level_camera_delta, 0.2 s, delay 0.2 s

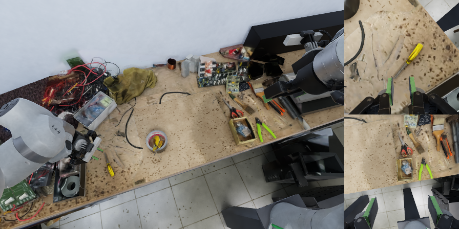R 321 423 275, -3 97 24, 99 -1 17, 87. L -307 684 165, 29 95 -10, -35 1 -94, 30. Camera 775, 0 89 45, 100 0 0

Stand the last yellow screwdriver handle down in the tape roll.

R575460490529482509501 L494520508494548492499
